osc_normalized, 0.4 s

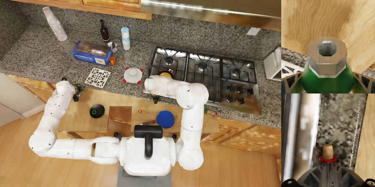R 448 -71 6, 20 -15 -97, -98 5 -21, 8. L 466 528 66, 50 16 -85, -32 95 -1, 50. Camera -111 20 1102, 47 3 -88, 3 -100 -1

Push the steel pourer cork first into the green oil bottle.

[0.000, 0.000, 0.000, 0.000, 0.000, 0.000, 1.00, 0.023, -0.231, 0.078, -0.268, -0.067, 0.222, 0.08]
